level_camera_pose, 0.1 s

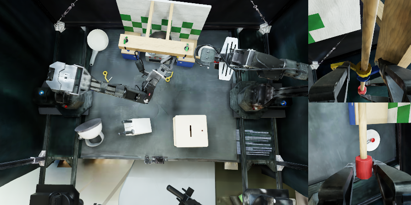R 248 746 312, -18 91 37, 14 -35 93, 24. L 80 746 333, 56 -24 79, -2 -96 -28, 41. Camera 1029, -1 98 18, 100 1 0
R562687328482591537514465593024 L520686333556476579498404472041

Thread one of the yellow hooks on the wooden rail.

R562687328482591537514465593000 L520686333556476579498404472042
